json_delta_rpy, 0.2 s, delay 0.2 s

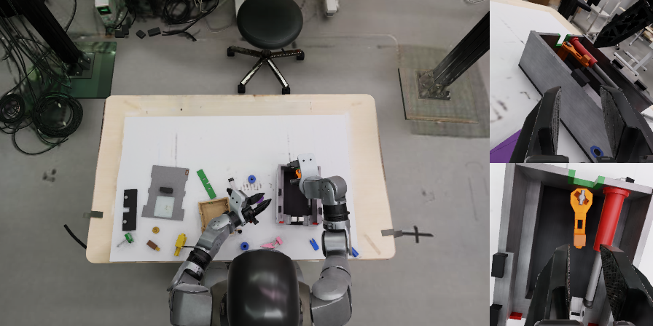R 333 -153 97, 35 1 -94, 14 -99 4, 21. L 284 -34 94, 57 -80 -18, -66 -58 48, 29. Camera 65 38 1115, 31 -1 -95, -1 -100 1

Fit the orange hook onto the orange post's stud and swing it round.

{"right": {"position": {"x": 0.2, "y": -0.3, "z": 0.0}, "grip": 0.28}, "left": {"grip": 0.34}}
